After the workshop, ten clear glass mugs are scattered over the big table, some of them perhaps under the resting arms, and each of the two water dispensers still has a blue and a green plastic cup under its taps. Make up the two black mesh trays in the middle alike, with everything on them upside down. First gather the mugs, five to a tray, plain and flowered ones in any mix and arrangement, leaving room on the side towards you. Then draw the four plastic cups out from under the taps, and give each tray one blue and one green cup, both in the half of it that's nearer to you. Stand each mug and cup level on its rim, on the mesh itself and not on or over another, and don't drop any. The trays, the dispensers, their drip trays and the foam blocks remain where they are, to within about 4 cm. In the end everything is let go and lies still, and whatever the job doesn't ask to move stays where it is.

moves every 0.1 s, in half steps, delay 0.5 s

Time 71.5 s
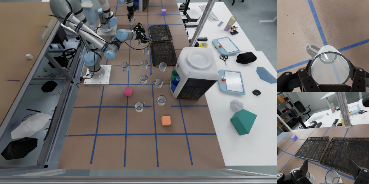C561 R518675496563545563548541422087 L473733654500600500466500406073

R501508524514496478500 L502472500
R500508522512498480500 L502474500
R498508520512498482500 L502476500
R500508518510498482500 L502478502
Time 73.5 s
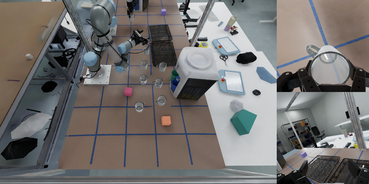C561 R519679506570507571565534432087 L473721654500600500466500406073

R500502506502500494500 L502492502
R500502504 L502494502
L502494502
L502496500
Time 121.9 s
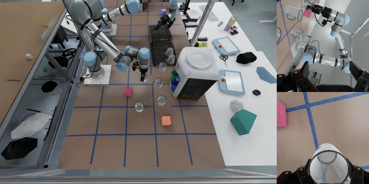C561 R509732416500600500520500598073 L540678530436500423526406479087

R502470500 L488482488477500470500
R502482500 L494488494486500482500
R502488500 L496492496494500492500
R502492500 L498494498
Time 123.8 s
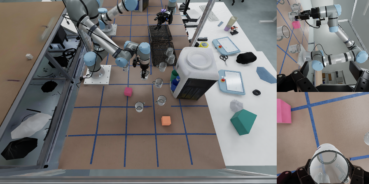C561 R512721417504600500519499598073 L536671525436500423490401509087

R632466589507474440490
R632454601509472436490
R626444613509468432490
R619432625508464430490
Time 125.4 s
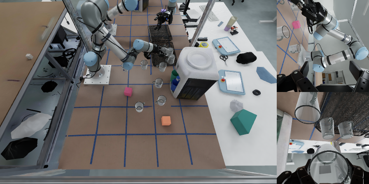C561 R559693470580548537459496591073 L536672525436500423490401509087

R395444628497458446490
R394454616495460452490
R398464602495464456490
R406474586495468462490
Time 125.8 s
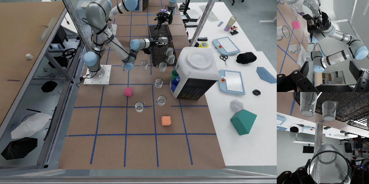C561 R553682488580528553443508582073 L536672525436500423490401509087

R418482572495474468490
R431488555497480476490
R451494539498486482490
R467498525498490490490
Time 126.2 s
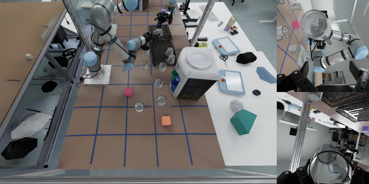C561 R541675504574511567433524570073 L536672525436500423490401509087

R480500512500494494490
R490502506
R494502502
hold
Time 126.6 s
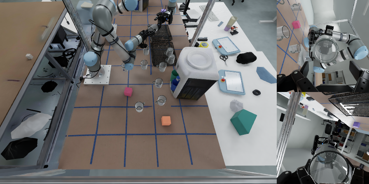C561 R531672513566502575429535562073 L536672525436500423490401509087

hold
hold
hold
hold
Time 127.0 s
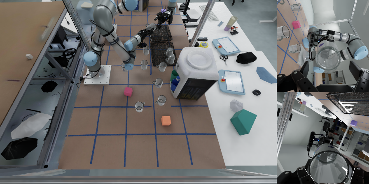C561 R528671516564500577429537559073 L536672525436500423490401509087

hold
hold
R510500510 L494500490
R516500518 L488500482
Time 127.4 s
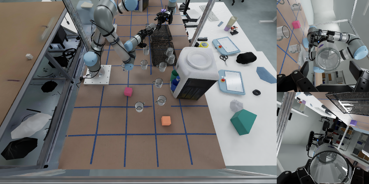C561 R528671516564499577429537559073 L536672525436500423490401509087

R525500527 L481500474
R523498530 L479498474
R521498526 L481498476
R514498520 L484498480
R510498514 L490496486500500498460
R506500510 L492496492500500498460
R502500506 L496496496500500498460
R500500504 L498496498
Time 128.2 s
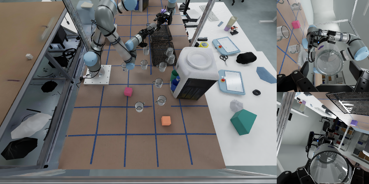C561 R530672518564500577429537559073 L534672523436500423490401509087

L498496498500500500460
L498496498500500500460
R500498502498500500514 L498496498500500500460
R498498500498500500514 L498496498500500500460
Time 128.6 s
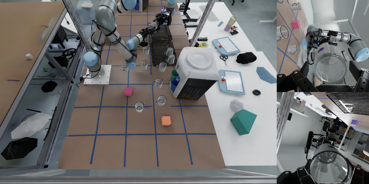C561 R531671520564500577429537559073 L533672521436500423490401509079

R492498492498500500514 L506496508
R484498482500500500514 L512496516
R475498475500500500514 L521498526
R471498467 L529504533
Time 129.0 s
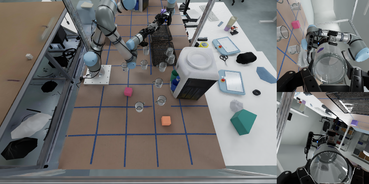C561 R532672520564500577429537559073 L533672521436500423489401509066

R469498465 L533506535502500498490
R469498465 L533506535
R473502461496500502500 L533514529510500496490
R477504458490500504500 L533522523518498492490
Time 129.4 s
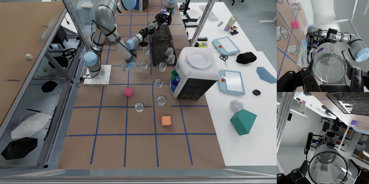C561 R531672519564500577429537559087 L533672522436500423489401509066

R479506456486500506500 L534530517524498489490
R483510456482500508500 L534534513528498487490
R487512454480500510500 L534534509530498485490
R489512454478498512500 L534534509530498485490
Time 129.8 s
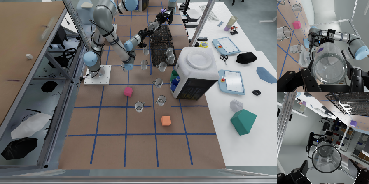C561 R528672515564500577429537559087 L537672526436501423489401508066

R491514454478498512500 L534534507530498485490
R491514454476498515500 L534536507530498485490
R489514454476498515500 L534536507530498483490
R489514454476498515500 L532536505532498483490
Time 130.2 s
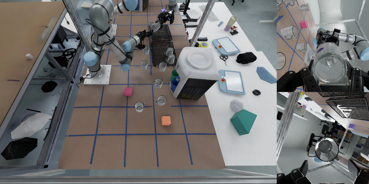C561 R525672510564506577428538558087 L541676528436510424485401499066

R489514454476498513500 L532534505532498483490
R489514454476498513500 L532534505532498483490
R491516454474498513500 L532534505530496483490
R491516454474498515500 L534536505530496483490
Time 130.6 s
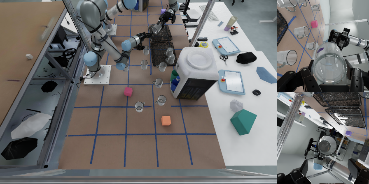C561 R524674504563516576425539554087 L545680529438523425479403487066

R491516454476498515500 L532536505530496483490
R489516454476498515500 L532536507530496483490
R491514452476498515500 L534536507530496483490
R491514452474498515500 L534536507532496483490
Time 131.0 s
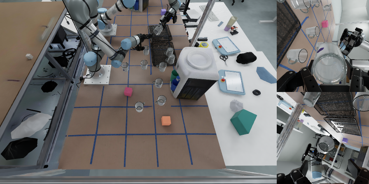C561 R523676499561528574423540549087 L549685530440537429473407474066

R491512454476498513500 L534534505530496483490
R491512454474498513500 L534534505530494483490
R491512452476498515500 L534534505530494483490
R491512452474498515500 L534534507530494483490
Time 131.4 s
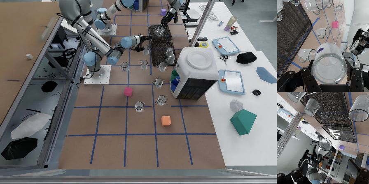C561 R522678493559539571420540544087 L553689530445550433467413463066

R491512452476496515500 L532534507530494483490
R491512452476496515500 L534534507530494483490
R491512452476496515500 L534534507530494481490
R491512452476496515500 L534536507530494481490
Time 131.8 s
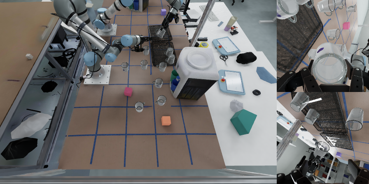C561 R521680488556549567417540540087 L557694531449561439462421452066

R491512452476496515500 L534534507530494481490
R491512452476496515500 L534534507530494481490
R493512452476496515500 L534534505530494481490
R493512452476496515500 L534534505530492481490
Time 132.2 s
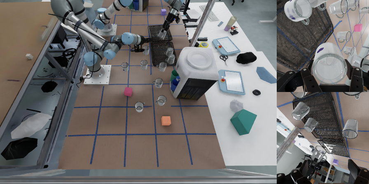C561 R520682482551559562414538535087 L561698532455572446459430441066

R493512452476496515500 L534534505528492481490
R493512452476496515500 L534534507528492481490
R491512452476496515500 L534534507528492481490
R491514452476496515500 L534534507528492481490
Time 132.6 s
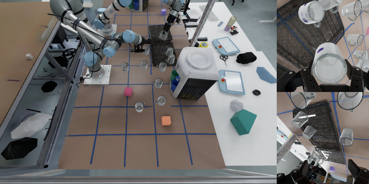C561 R519684476546568557411536530087 L565703533462581455455442432066

R491514452476496515500 L534532507528494481490
R491514452476496515500 L534534507528494481490
R493512452476496517500 L534538507526494481490
R493512452476496517500 L532542507526492481490
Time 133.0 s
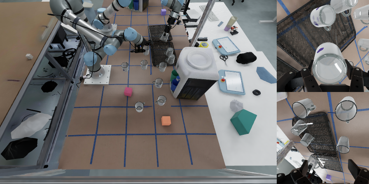C561 R519685470541576550409533525087 L569708534470588464454454425066

R493512454476496517500 L532542507526492481490
R493512454476494517500 L530542505524492481490
R491512454476494517500 L530544505524492481490
R491512452476494517500 L528546505524494483490
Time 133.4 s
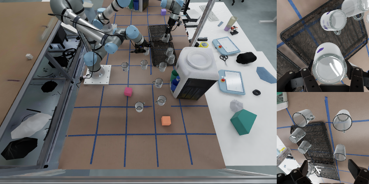C561 R517687465535583543407529521087 L573711535478594474453466419066

R491512452476494517500 L528546505522494484490
R493512452478496514500 L526546505522494484490
R493512452478496516500 L522546506518494486490
R493512454478496514500 L518548504514496490490
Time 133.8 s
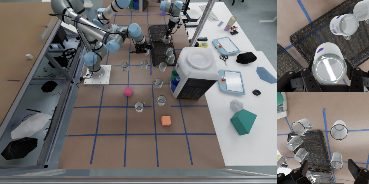C561 R517689459529589535404524516087 L577716535486598483453479414066

R493512456478496514500 L514546504512496492490
R493512458480494514500 L510546502510498494490
R493510462482496514500 L508542502508498494490
R493508464484496512500 L508540502506498496490
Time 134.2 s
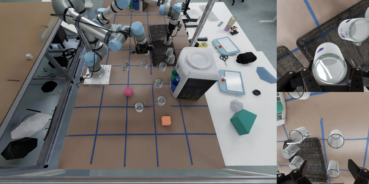C561 R515690453522594526403519512087 L581720536494600492454490412066

R495506474488496510500 L506532502
R495506476488496508500 L504528502
R498506478490496508500 L502524500
R498506478490498508500 L500522500
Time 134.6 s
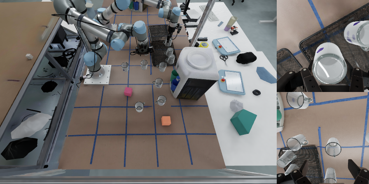C561 R515692448515597518401514509087 L583725537498600497456497410066

R498504480490498508500 L500522500
R498504480490498508500 L498520500
R498504482490498506500 L498520500
R498504484492498506500 L498518500
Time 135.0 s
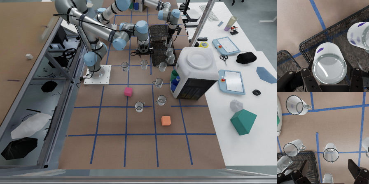C561 R514693444511599513401510507087 L583729537500600499456499410066

R498502486492498504500 L500516500
R498502486494498504500 L500516500
R498502488494498504500 L500514500
R498502490496498504500 L500514500
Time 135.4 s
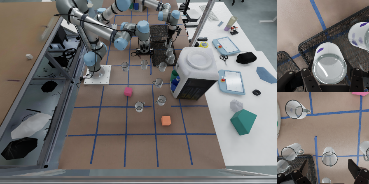C561 R513694441507599509400507506087 L584731537500600499456499410066

R500502490496498504500 L500512500
R500502492 L498512500
R500502492496498504500 L498512500
R500500492 L498512500
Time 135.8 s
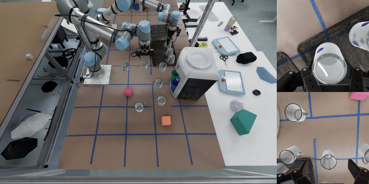C561 R513694439505600506400504505087 L584733537500600499456499410066

R500500492496498502500 L500512500
R500500492496500502500 L500512500
R500502492496500502500 L500512500
R500500494 L500510500
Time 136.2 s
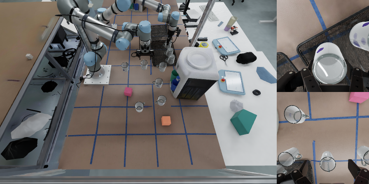C561 R513695438503600504400503504087 L584734537500600499456499410066

R500500494496500502500 L498510500502500500516
R498500494 L498510500502500500516
R498502494496498502500 L498510500502500500516
R500502496 L498508500500500500516
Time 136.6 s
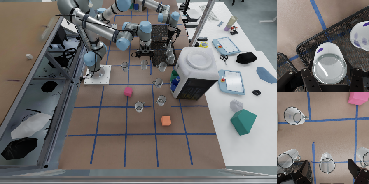C561 R513695437502600503400502504087 L584734537500600499456499410066

L500508500500500500513
L500506500
L500504500
L500504500
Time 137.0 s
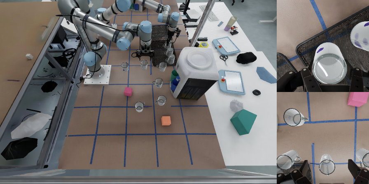C561 R513695436501600501400501504087 L584735537500600500456500410067

hold
hold
hold
hold
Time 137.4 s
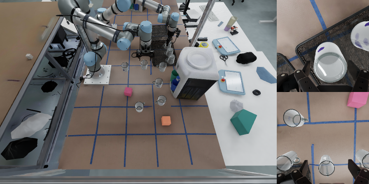C561 R513695436500600500400500503087 L583736537500600500456500410081

hold
hold
R504504480
R516518428
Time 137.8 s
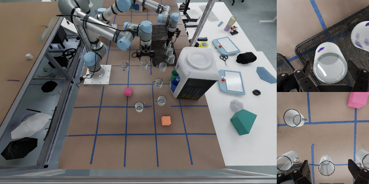C561 R513695436500600500400500503087 L583736537500600500456500410081

R527538345
R529564253
R523556281
R504574220
R495556288
R470574231
R470558293
R440574243
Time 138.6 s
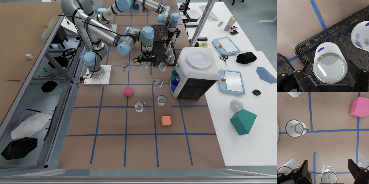C561 R515699421500600500400500503087 L583736537500600500456500410081

R448556305
R423568276
R409568278
R412562306
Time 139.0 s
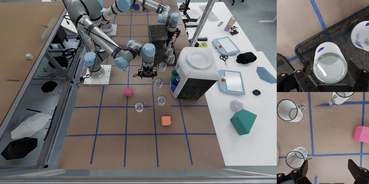C561 R515708387500600500400500503087 L583736537500600500456500410081

R431546359
R454528413
R475516453
R487508476
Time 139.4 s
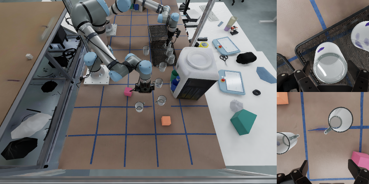C561 R509715365500600500400500503087 L583736537500600500456500410081

R494504488
R498502494
hold
hold
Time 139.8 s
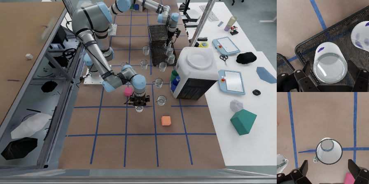C561 R500721346500600500400500503087 L583736537500600500456500410081

hold
hold
hold
R500502502 L500488500
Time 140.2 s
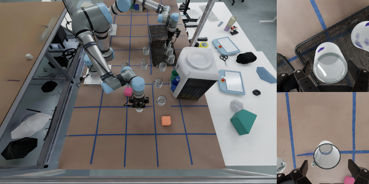C561 R499721344500600500400500503087 L583736537500600500456500410081

R500504502 L500476500
R500508502 L500464500
R500510502 L500456500
R500514502 L500452500
R500514502 L500450500
R498514502 L500448500
R498514502 L500450500
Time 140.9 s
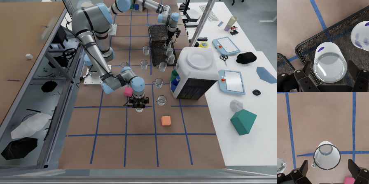C561 R499721343500600500400500503087 L583735537500600500456500410081

R498514502 L496452498498502500506
R498514502 L494452494496502498506
R498514502 L492454492494502498506
R500514502 L486456488490504496506
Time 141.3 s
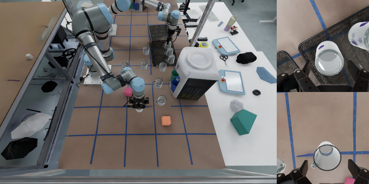C561 R499723343501600500400501503087 L583730537500600500456500410081

R500514502 L480460484486506496500
R500514502 L476464481484508496500
R500514502 L474466479482508494500
R498514504 L471470477480508494500
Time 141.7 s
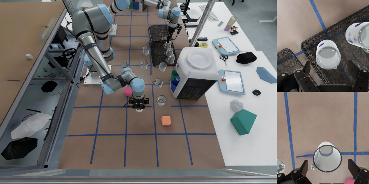C561 R499724343501600500400501503087 L583724536500600499456500410084

R498514504 L469472475478510492500
R498514504 L467474473476510493500
R498514502 L465476471476510493500
R500514502 L465476471476510493500
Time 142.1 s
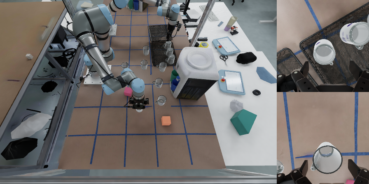C561 R499725343501600500400501503087 L581719535502600494454496411087

R500514502 L465478471476510491500
R500514502 L465480471474510491500
R500514502 L465480471474510491500
R500514502 L465480471474510491500
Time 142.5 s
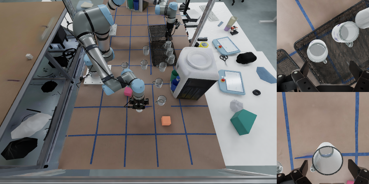C561 R499727344501600500400501503087 L578715532504599485450489414087

R498514502 L463480471474510489500
R498514502 L463480471474510489500
R498514502 L463480469474510489500
R498514502 L463482471476510489500
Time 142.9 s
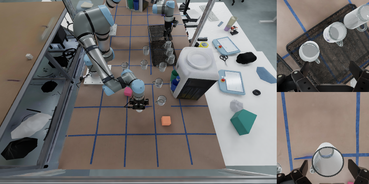C561 R499728344501600500400501503087 L574712528507597475446482417087

R498514502 L463482469476510489500
R500514502 L463482469476510489500
R500514502 L463480469476510489500
R500514502 L463480471476510489500
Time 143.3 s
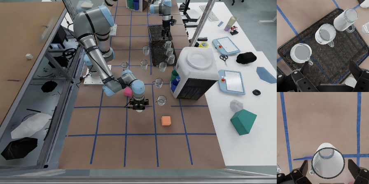C561 R499730344501600500400501503087 L570710525510593464442476422087

R498514502 L463480471476510487500
R498512504 L463480471476510487500
R498512504 L463480471474510487500
R498512502 L463482471476510487500
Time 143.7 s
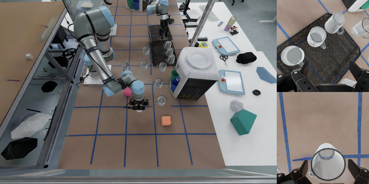C561 R499731344501600500400501503087 L566708521513588454438471427087

R500512502 L463480471476508487500
R500512502 L463480471476508487500
R500510502 L463480471476508487500
R500510502 L463480471476508487500
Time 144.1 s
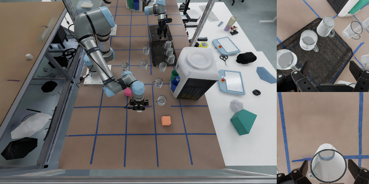C561 R499732344501600500400501503087 L561705517515582445433467433087

R498510502 L463480471476508485500
R498510502 L463480471476508485500
R498508502 L463480471476508485500
R498508502 L463480471476508485500
